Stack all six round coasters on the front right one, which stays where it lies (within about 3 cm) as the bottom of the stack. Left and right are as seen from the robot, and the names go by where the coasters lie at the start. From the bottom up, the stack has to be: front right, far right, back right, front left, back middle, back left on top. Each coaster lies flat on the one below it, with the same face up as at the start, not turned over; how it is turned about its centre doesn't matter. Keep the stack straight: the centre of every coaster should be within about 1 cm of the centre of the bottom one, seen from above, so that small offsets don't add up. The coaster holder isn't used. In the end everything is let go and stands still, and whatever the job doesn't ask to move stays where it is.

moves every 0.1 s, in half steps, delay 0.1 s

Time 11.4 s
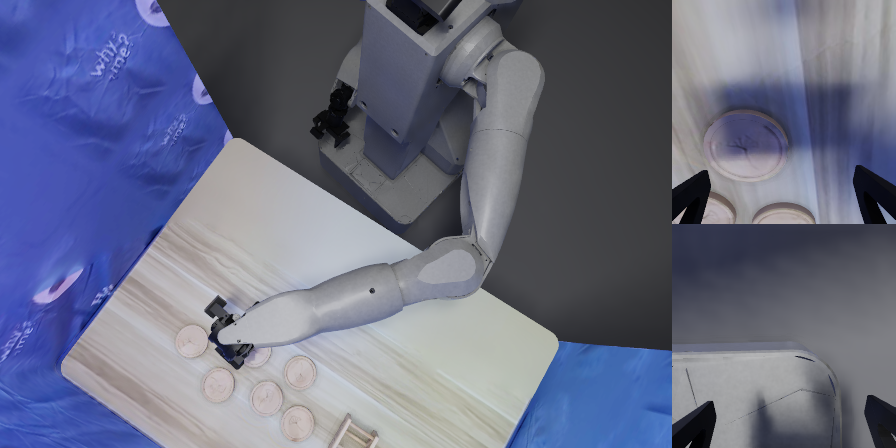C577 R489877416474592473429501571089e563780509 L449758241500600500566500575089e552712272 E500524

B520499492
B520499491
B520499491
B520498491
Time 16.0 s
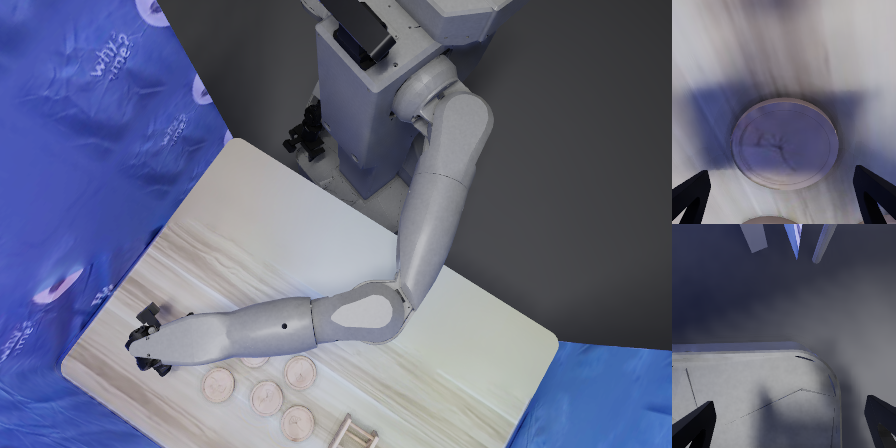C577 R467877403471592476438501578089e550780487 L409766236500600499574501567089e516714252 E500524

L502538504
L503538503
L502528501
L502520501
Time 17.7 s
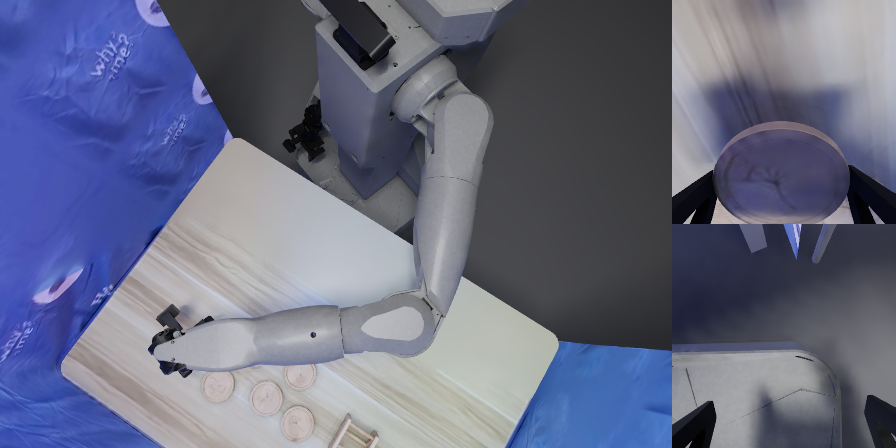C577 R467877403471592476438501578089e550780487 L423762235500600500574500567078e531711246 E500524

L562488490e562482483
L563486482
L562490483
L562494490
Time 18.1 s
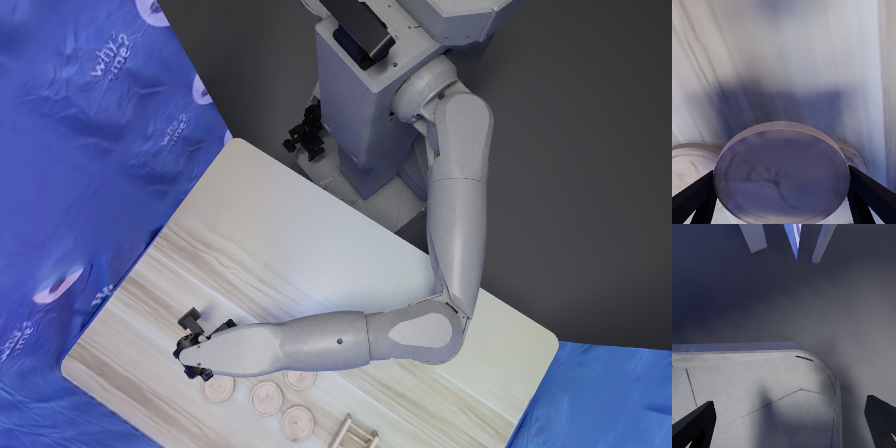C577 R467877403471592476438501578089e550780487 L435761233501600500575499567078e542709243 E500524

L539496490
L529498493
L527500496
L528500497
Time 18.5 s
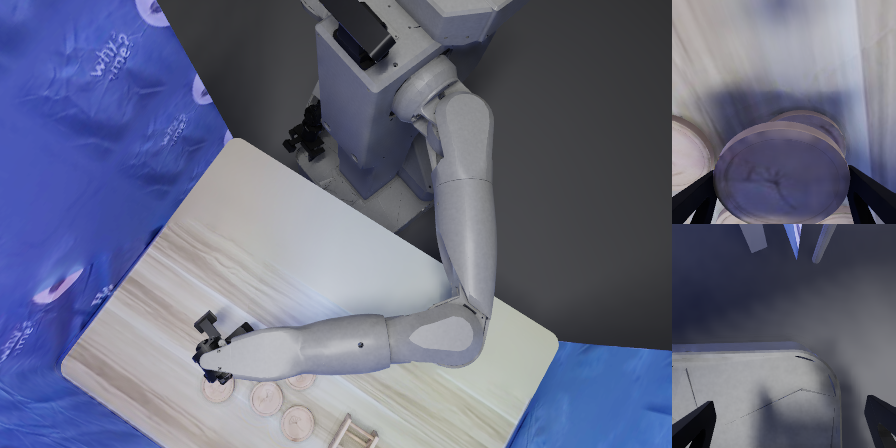C577 R467877403471592476438501578089e550780487 L443761232501600501574499567078e551709242 E500524

L528502491
L522502492
L517500495
L510506498
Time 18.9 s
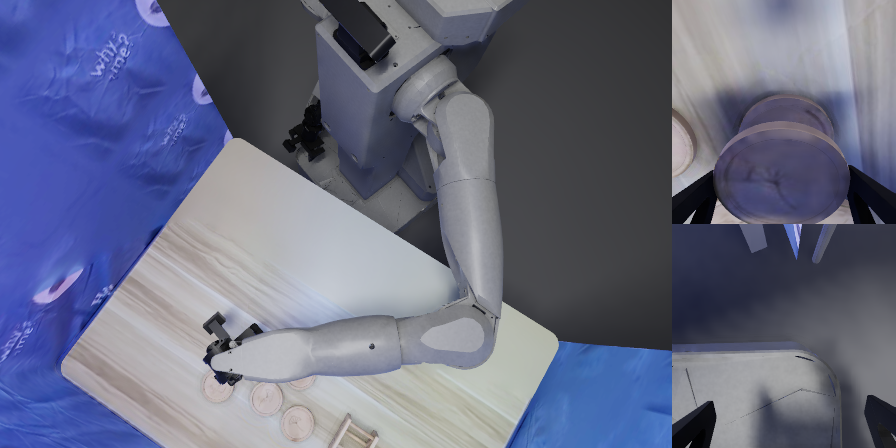C577 R467877403471592476438501578089e550780487 L448761231500600501574499567078e555710242 E500524

L506512499
L503514500
L502514501
L503508500
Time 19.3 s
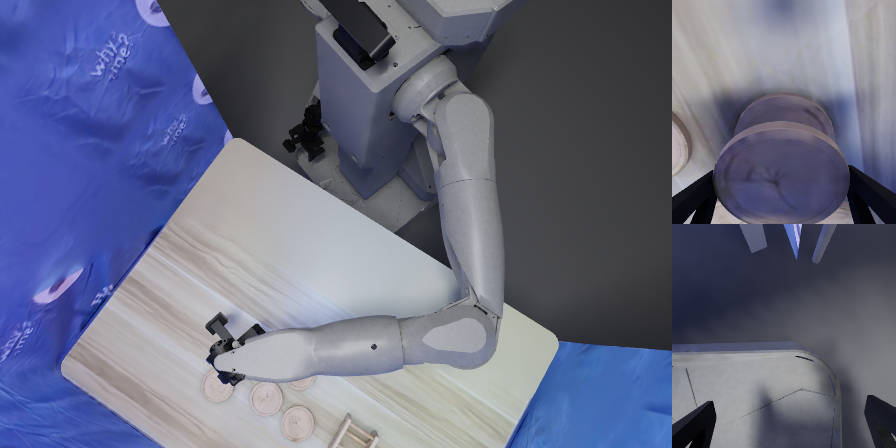C577 R467877403471592476438501578089e550780487 L448763231500600500574500567078e556710242 E500524

hold
hold
hold
L500512503
L499524504
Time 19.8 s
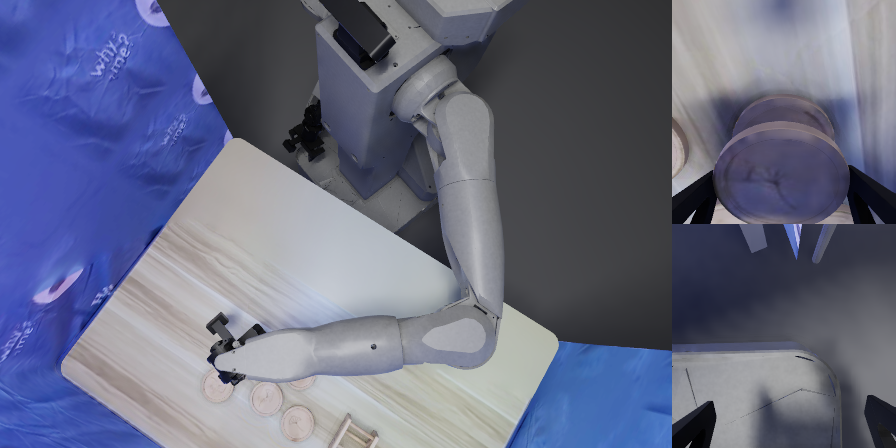C577 R467877403471592476438501578089e550780487 L448764231500600500574500567078e556711242 E500524

L502530504
L502532504
L500524503
L500518503
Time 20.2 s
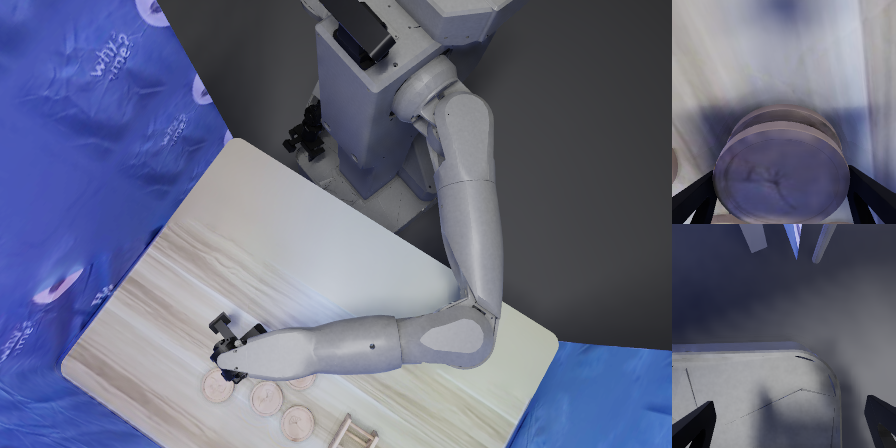C577 R467877403471592476438501578089e550780487 L448769231500600500574500567078e556713242 E500524

L500510503
L500504503
L499500502500500500514
L499500502500500500512
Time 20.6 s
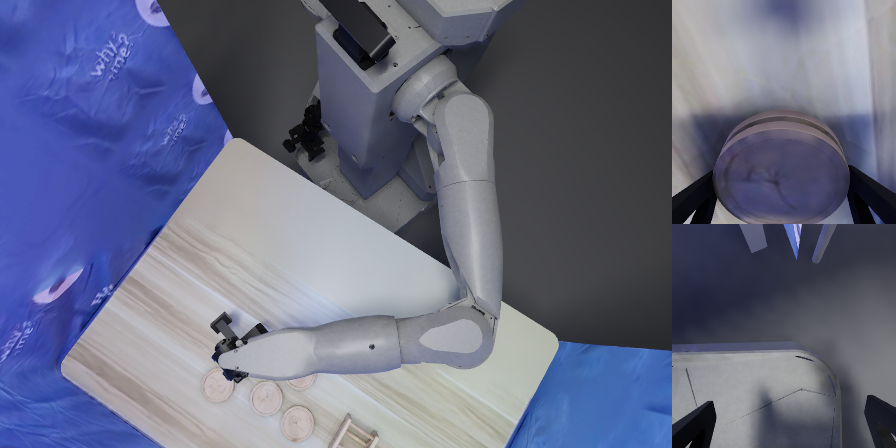C577 R467877403471592476438501578089e550780487 L448771231500600500574500567080e556714242 E500524

L500500500500500500509
L500498500
L500476500
L500452500
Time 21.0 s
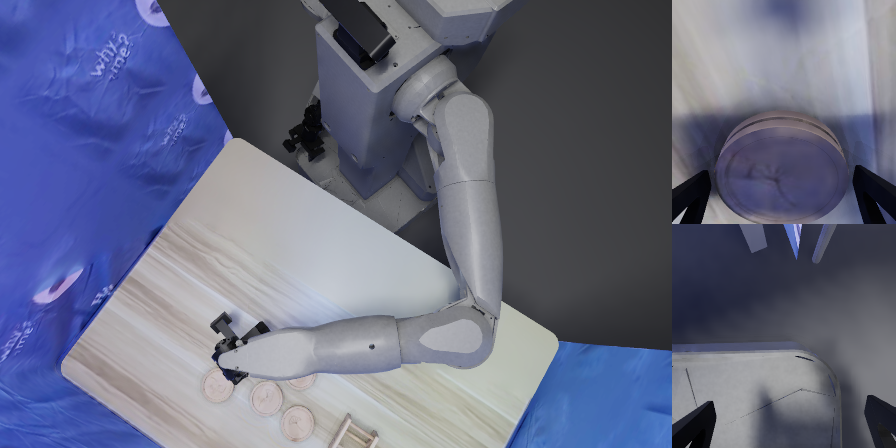C577 R467877403471592476438501578089e550780487 L449770231500600500574500567089e556713242 E500524

L483450483
L464458466
L449478454
L444488452
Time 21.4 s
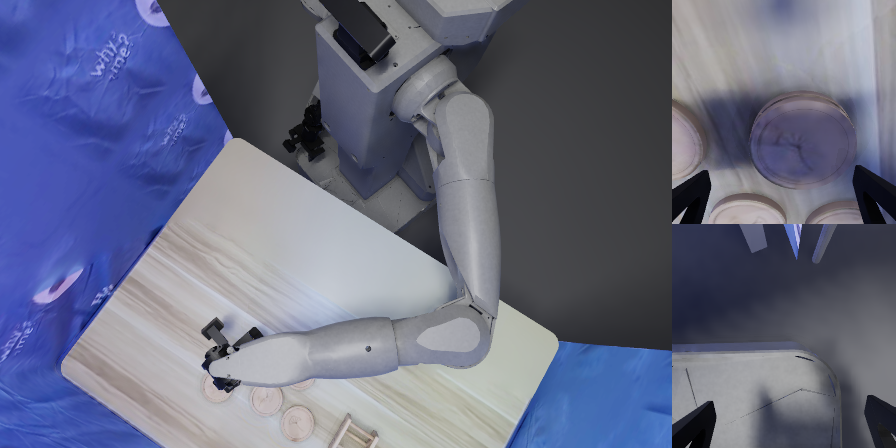C577 R467877403471592476438501578089e550780487 L445763227500600500574500568089e552710242 E500524

L459494467
L461498471
L462500467
L460502463
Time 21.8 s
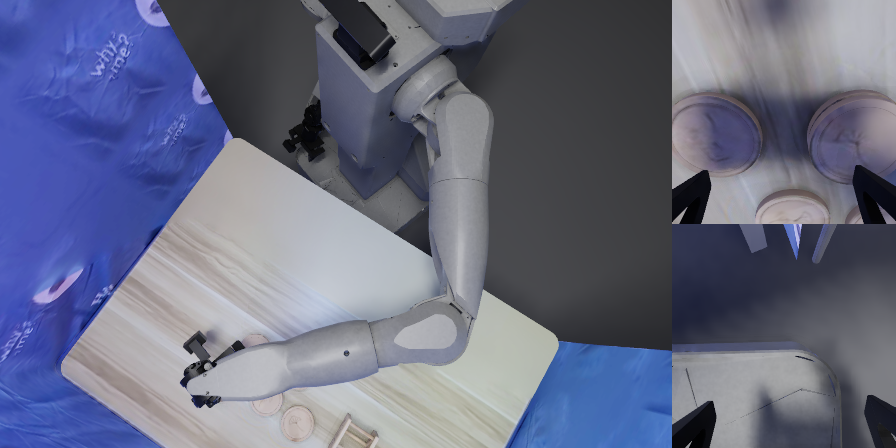C577 R467877403471592476438501578089e550780487 L437762219500600500574500567089e542710244 E500524

L467506474
L472508480
L478508482
L483508486
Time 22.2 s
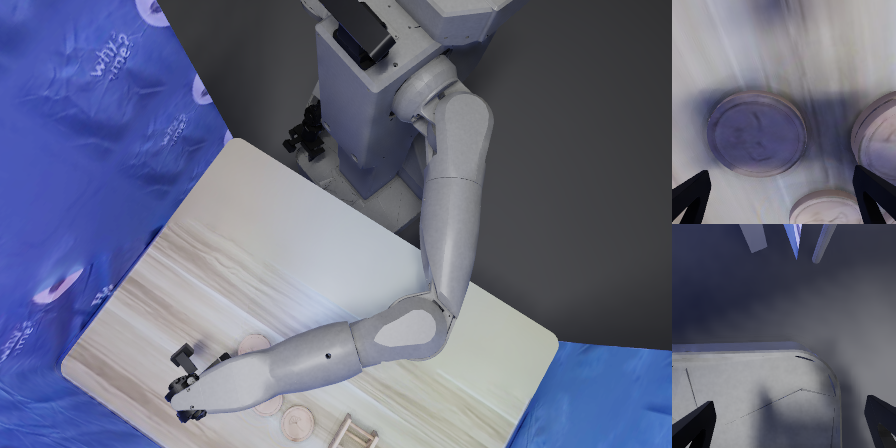C577 R467877403471592476438501578089e550780487 L431762214500600500574500567089e534710245 E500524

L486506489
L492504491
L495508496
L498514499
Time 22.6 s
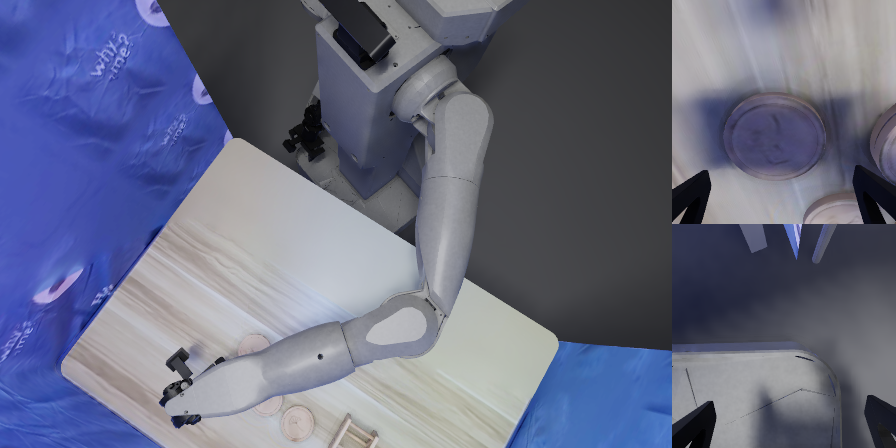C577 R467877403471592476438501578089e550780487 L428763212500600500574500567089e531711246 E500524

L500518500
L500514500
L500506500
hold
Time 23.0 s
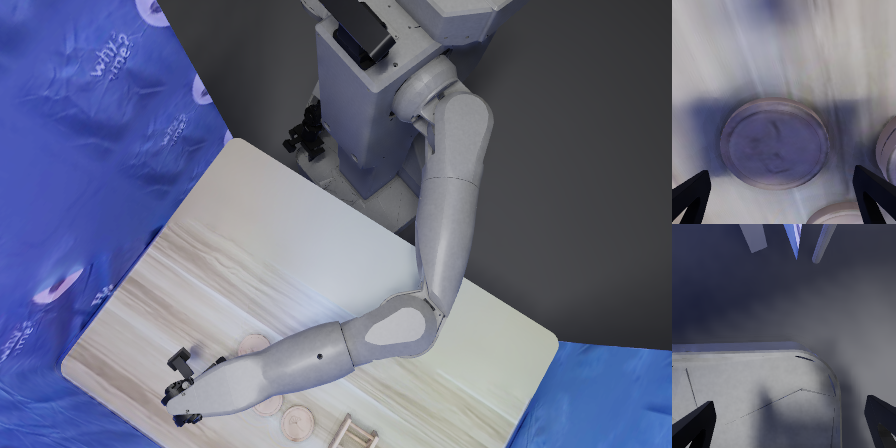C577 R467877403471592476438501578089e550780487 L428766212500600500574500567089e531712246 E500524

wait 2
L494512498
L490524497
L493532499
L497534503
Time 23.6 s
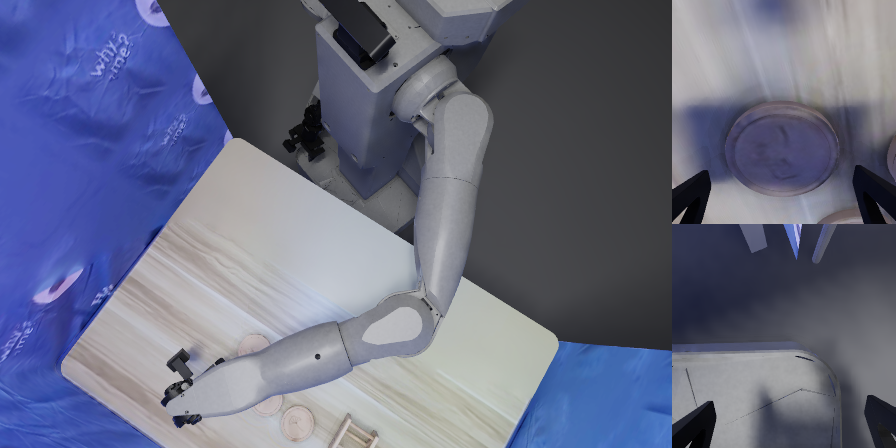C577 R467877403471592476438501578089e550780487 L427768211500600499574500567089e530713247 E500524

L499526502
L501520498
L500510500500500500483
L500504500500500500483
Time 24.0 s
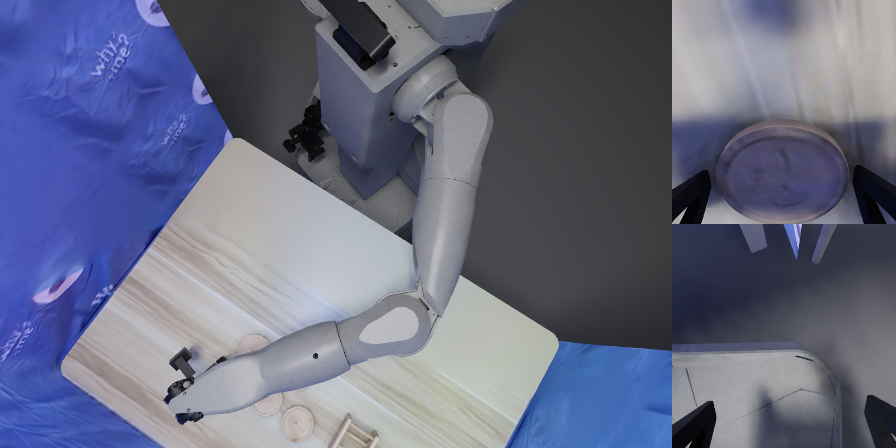C577 R467877403471592476438501578089e550780487 L427773211500600500574500567085e529715247 E500524

L500502500500500500491
L500502500500500500494
L500476500500500500494
L500452500500500500494
L512438510500502500504e518482494
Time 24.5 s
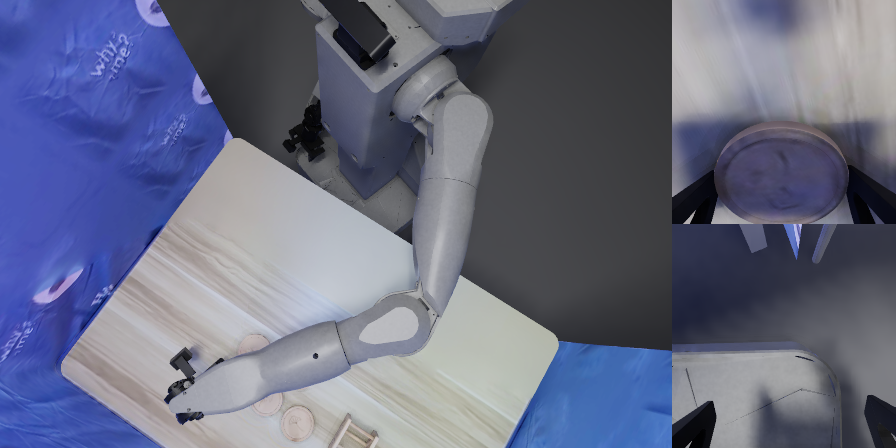C577 R467877403471592476438501578089e550780487 L427772212501600500574499567078e530715247 E500524

L521428519e534476489
L542448531
L556466532
L551478529500502500500
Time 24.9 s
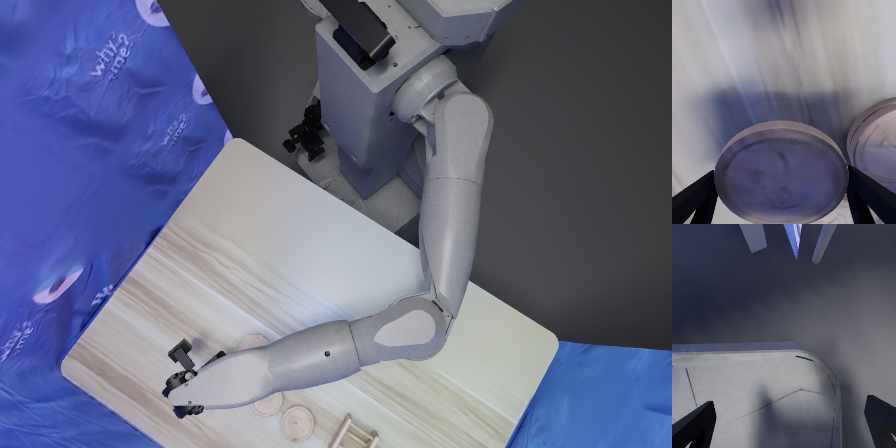C577 R467877403471592476438501578089e550780487 L431760217500600500575500566078e536711245 E500524

L552486531
L552492537
L550492537
L532492515
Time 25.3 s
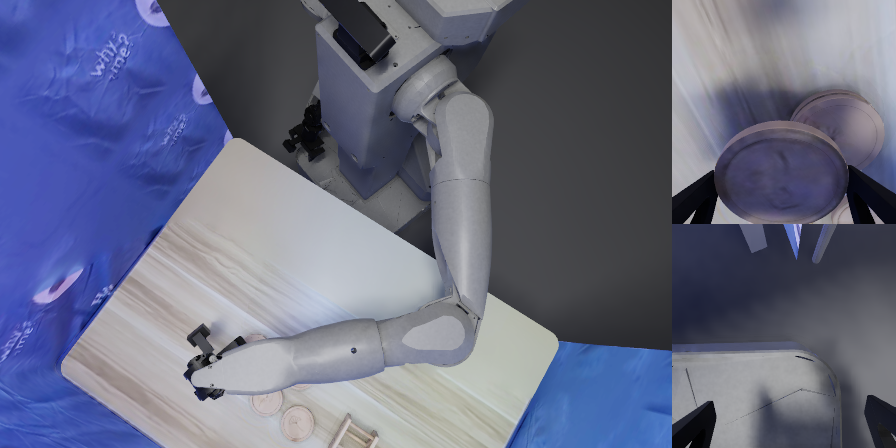C577 R467877403471592476438501578089e550780487 L441759225500600500576500565078e547710243 E500524

L524498512
L523502516500500500500
L525504520
L524504512
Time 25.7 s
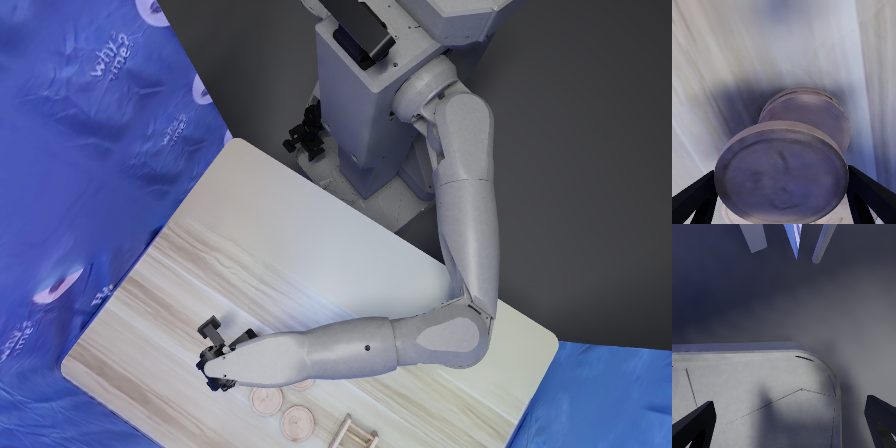C577 R467877403471592476438501578089e550780487 L446758229500600500576500565078e553710242 E500524

L519504508
L515504507498502499500
L507508503e508492499
L504512501
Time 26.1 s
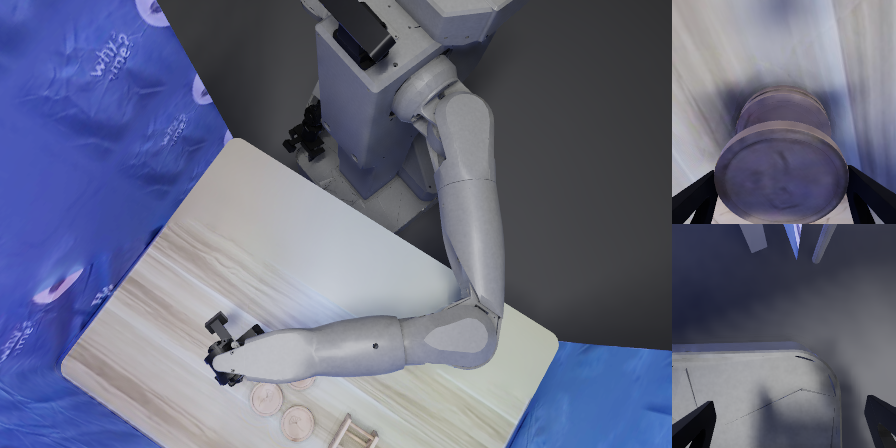C577 R467877403471592476438501578089e550780487 L449759231500600500576500564078e556710242 E500524

L501510498
L498502499
hold
hold
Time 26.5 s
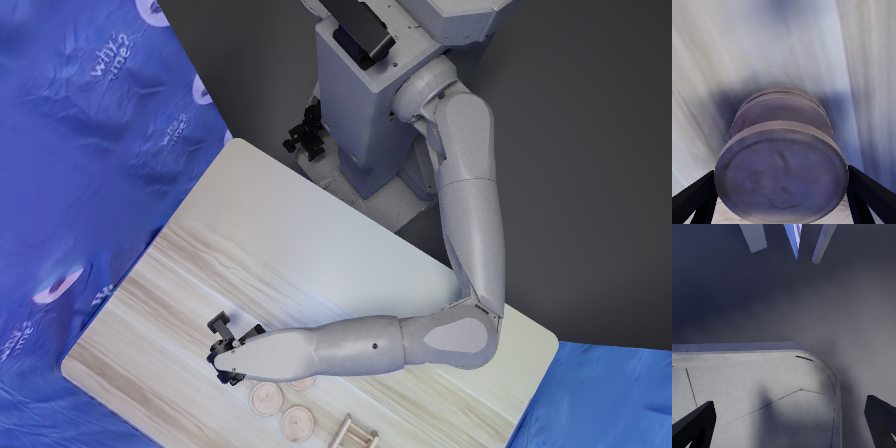C577 R467877403471592476438501578089e550780487 L449762231501600500577500564078e556710242 E500524

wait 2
L497512503
L496524505
L497532507
L498530506
L499524504
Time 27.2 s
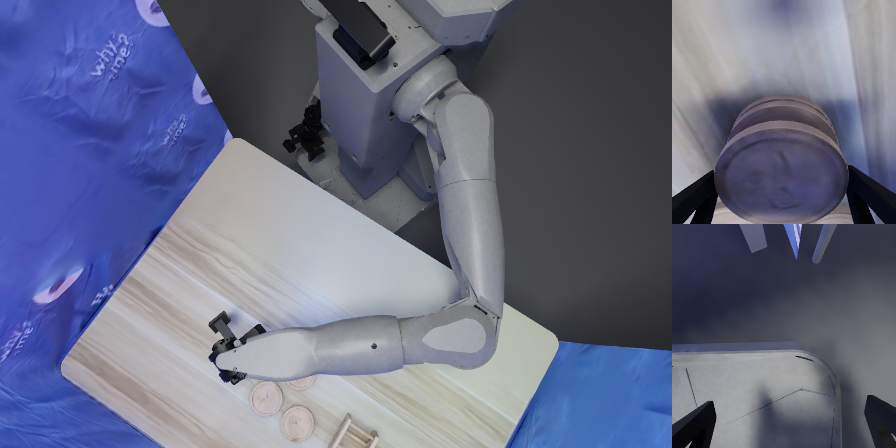C577 R467877403471593476438501578089e550780487 L449765231500600499577500564078e556711242 E500524

L499518504
L499510502
L499506502
L499504502500500500514
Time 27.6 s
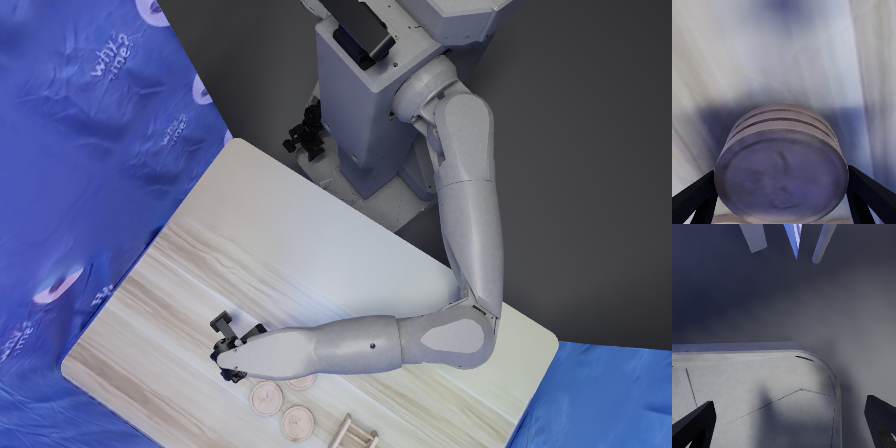C577 R467877403471593476438501578089e550780487 L448768231500600499577500564078e556712242 E500524

L499502502500500500512
L500502503500498500509
L500500503
L499476502
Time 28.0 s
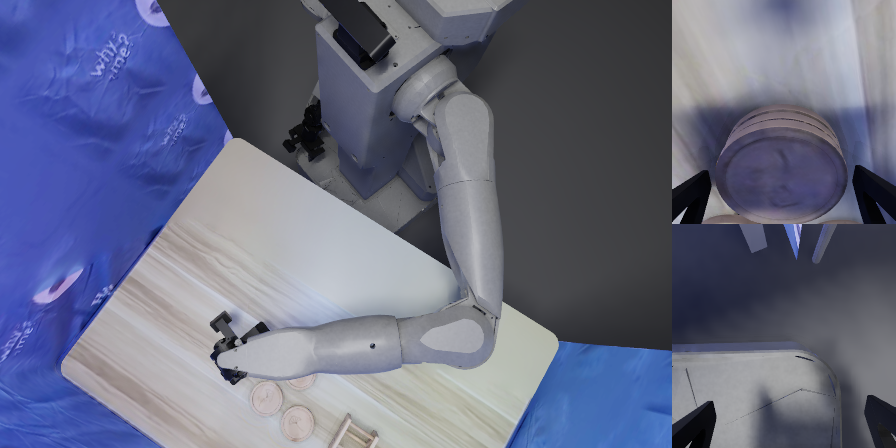C577 R467877403471593476438501578089e550780487 L448768231500600499576500565089e556712242 E500524

L500454500
L522454489500516500500
L542462477499532502500
L566482466499534502500
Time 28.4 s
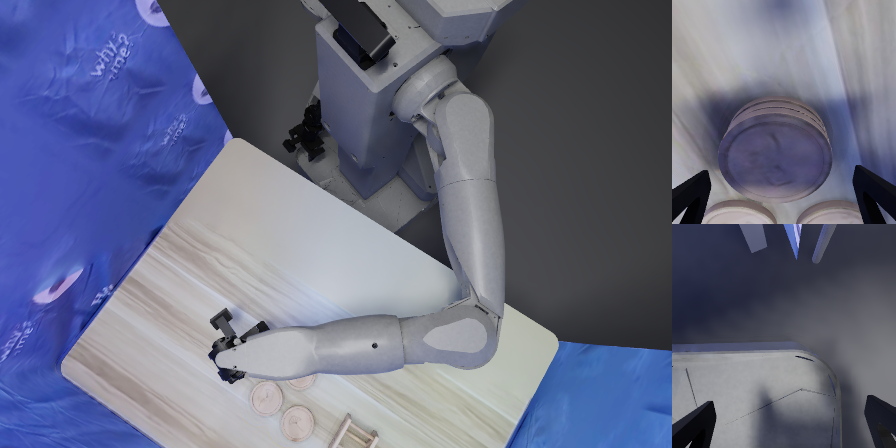C577 R467877403471592476438501578089e550780487 L450762232500600500582500558089e558710242 E500524

L575492460500530500500
L561498469500520500500
L555500473500520500500
L556504475500526500500
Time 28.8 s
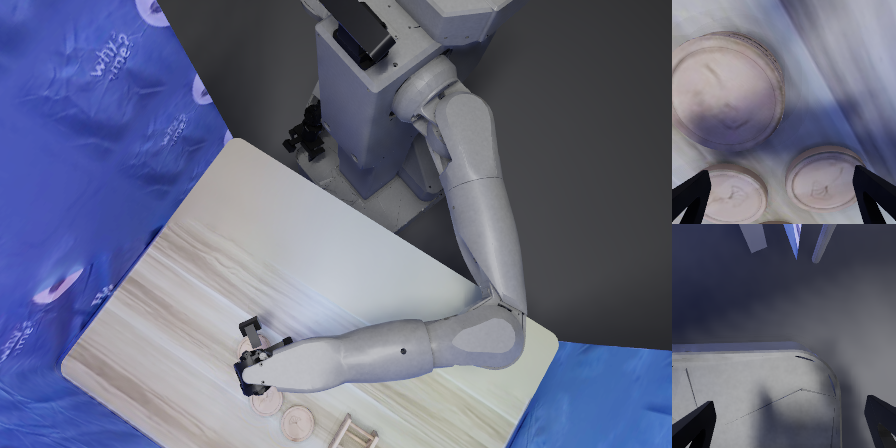C577 R467877403471593476438501578089e550780487 L462761225500600500592500540089e569710242 E500524

L553504476500524500500
L535502482498510499500
L526504487497510500500
L523508490499516502500e522514505
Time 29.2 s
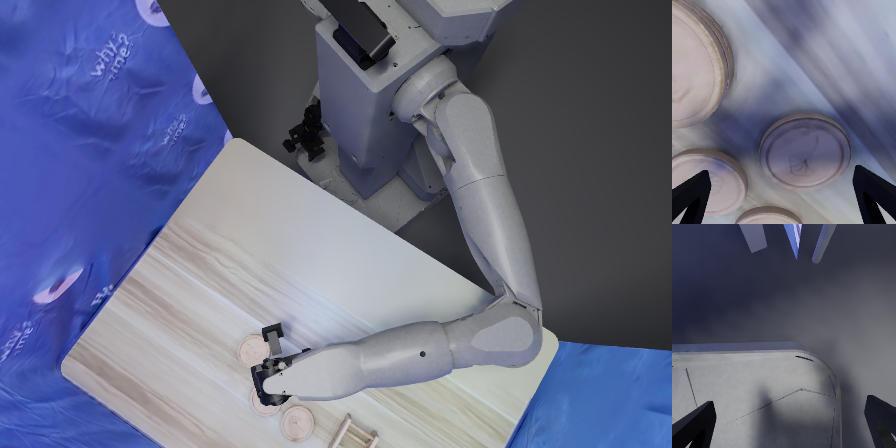C577 R467877403471593476438501578089e550780487 L470762221501600500596500527089e576711243 E500524

L527510489500516500500e525514504
L528514487501510498500
L523512490501508498500
L516504493500506500500
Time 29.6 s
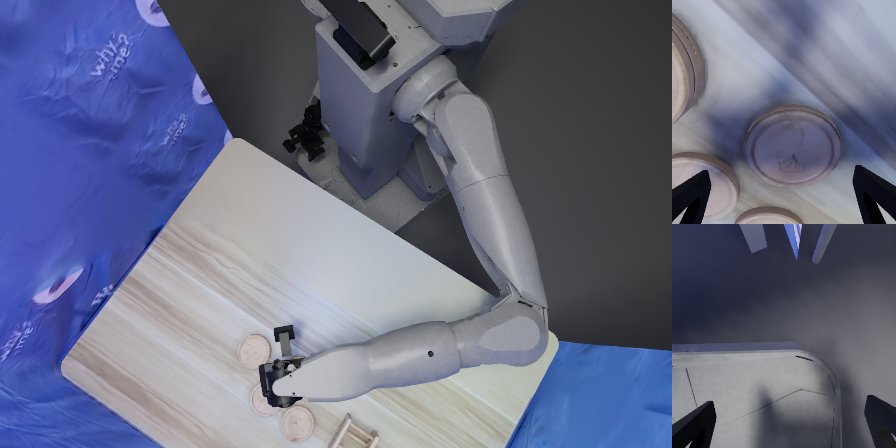C577 R467877403471593476438501578089e550780487 L474763220500600500599500517089e580712243 E500524

L509508495
L504514498
L503516500
L503514500
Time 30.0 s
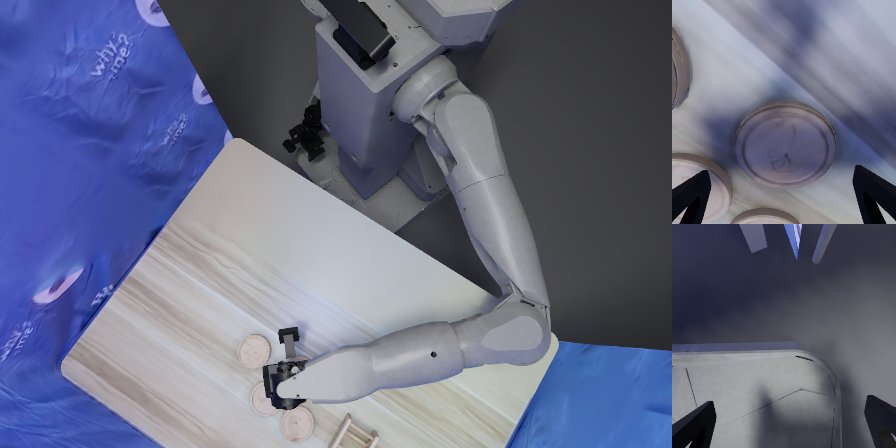C577 R467877403471593476438501578089e550780487 L476765219500600500599500515089e581713243 E500524

L501506498
hold
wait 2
L503512497
L504524495
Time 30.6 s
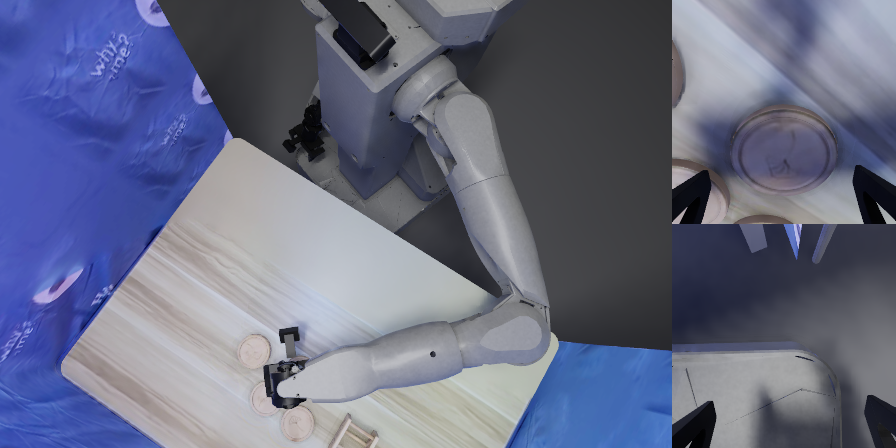C577 R467877403471593476438501578089e550780487 L476766219500600500599500515089e581713243 E500524

L505532497
L506532499
L504522498
L503516497
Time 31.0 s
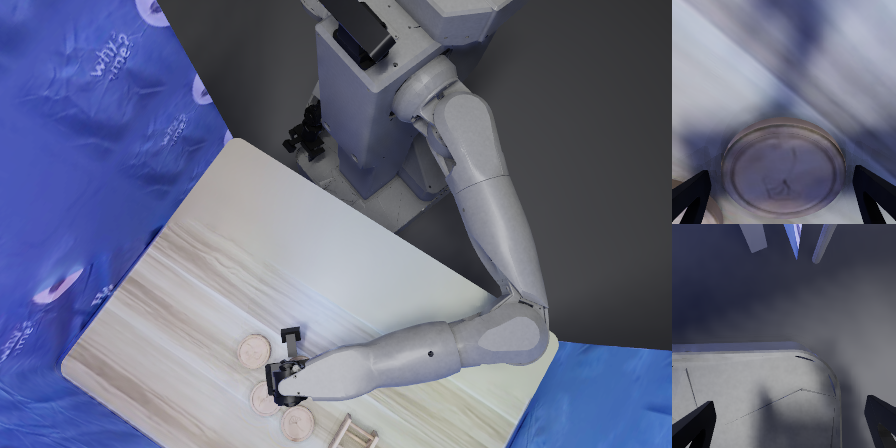C577 R467877403471593476438501578089e550780487 L476771219500600500599500514089e581715243 E500524

L503510497500500500483
L501506498500500500483
L501502498500500500491
L501500498500500500494
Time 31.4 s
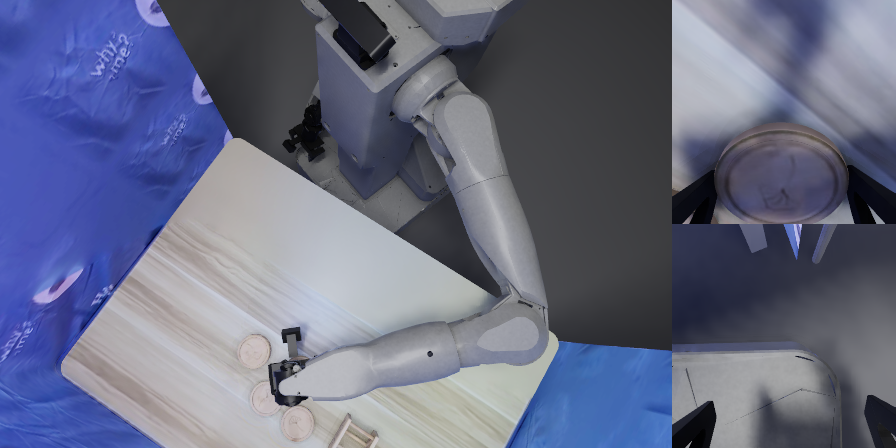C577 R467877403471593476438501578089e550780487 L476773219500600500599500514079e581715244 E500524

L501478498500500500494
L501454498500500500494e500498500
L489434504500500500504e487492497
L471428510
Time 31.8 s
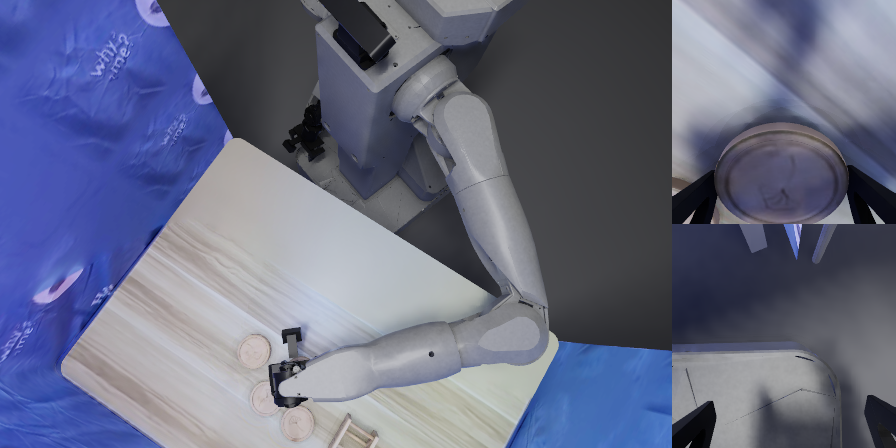C577 R467877403471593476438501578089e550780487 L476768218501600500599499514079e581715243 E500524

L452448521
L433458529
L436466528
L435476530
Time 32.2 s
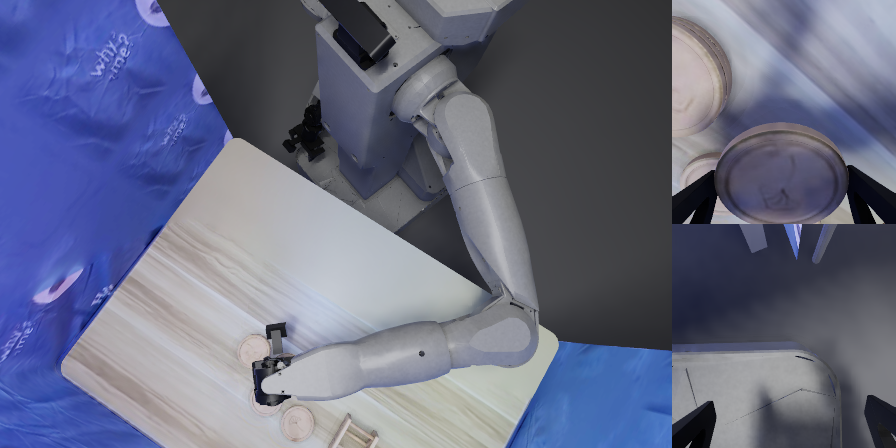C577 R467877403471593476438501578089e550780487 L468759222500600500599500514079e574712242 E500524

L437484527
L442488525e444480496
L459490519e463478498
L464488512
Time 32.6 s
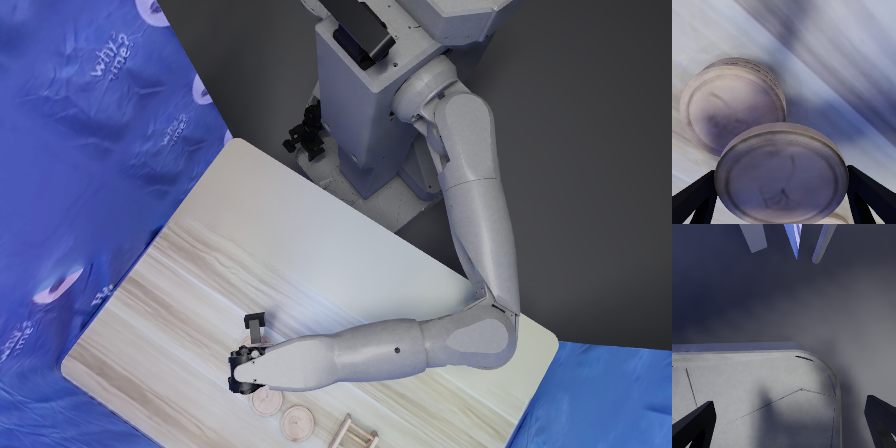C577 R467877403471593476438501578089e550780487 L457758227501600500599499513079e564711242 E500524

L467490509
L470498512
L473500514
L478502511
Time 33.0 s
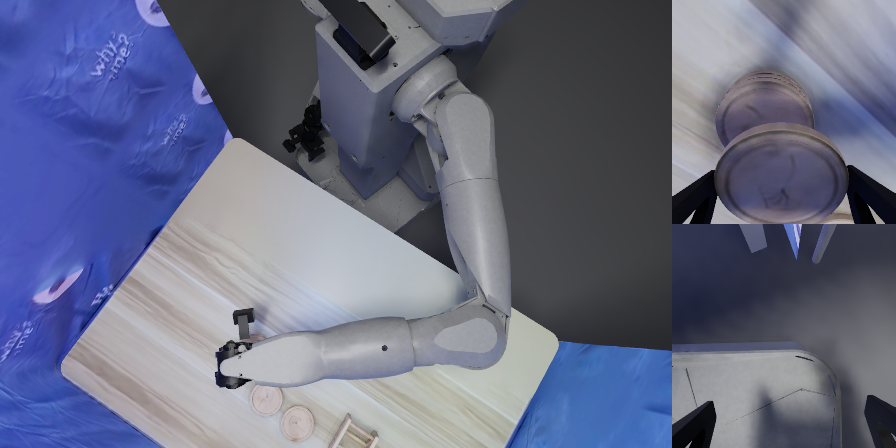C577 R467877403471593476438501578089e550780487 L452757229500600500599500514079e559709242 E500524

L482502506
L488500506
L495506503
L499510502
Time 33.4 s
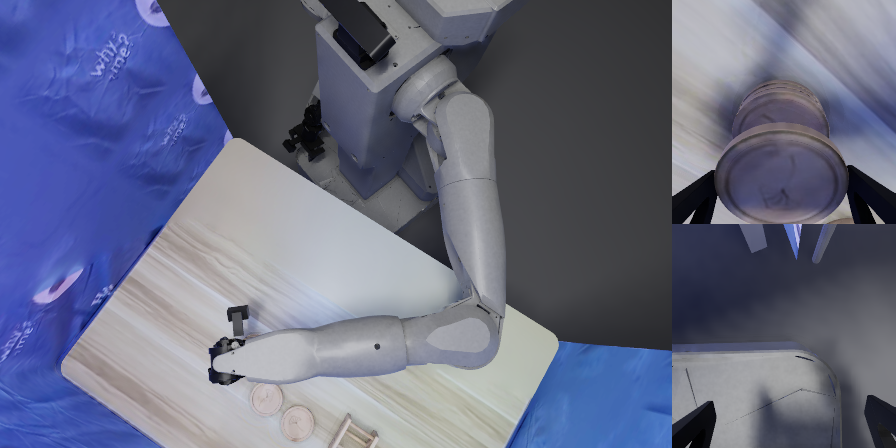C577 R467877403471593476438501578089e550780487 L449757230500600500599500513079e556709242 E500524

L499514502
L499512502
L500506500
hold
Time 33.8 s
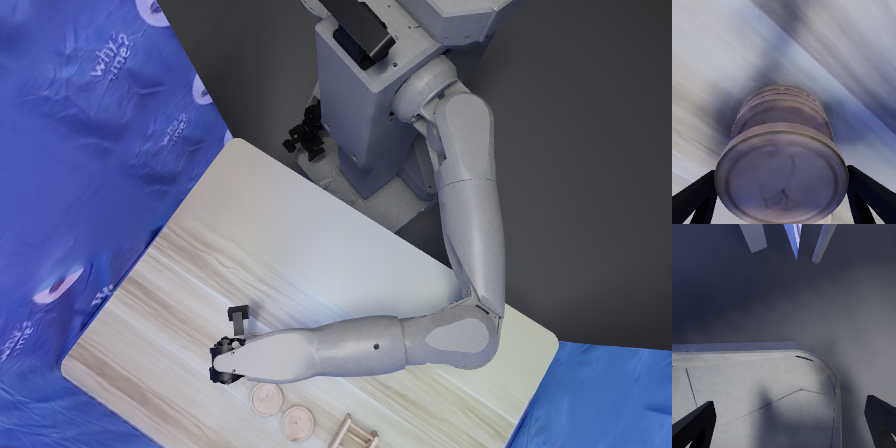C577 R467877403471593476438501578089e550780487 L449759231500600500599500513079e556710242 E500524

hold
hold
L499512504
L498522509
L501530508
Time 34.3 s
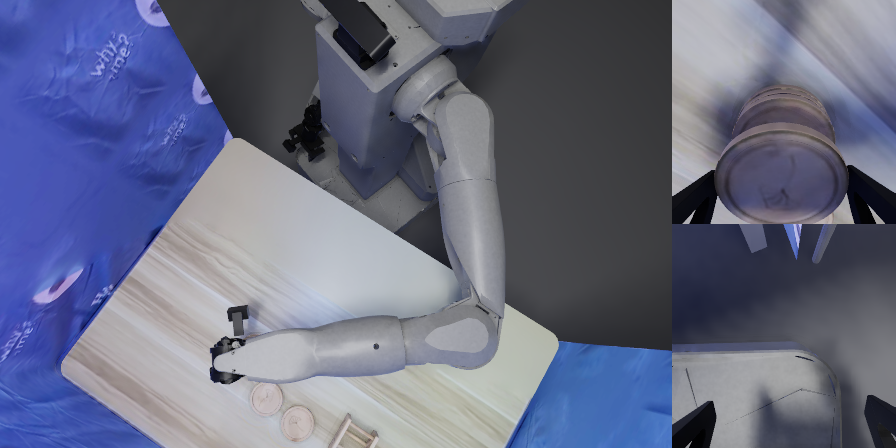C577 R467877403471593476438501578089e550780487 L448760230499600500599501514079e556710242 E500524

L501532508
L502524504
L500518503
L500510503
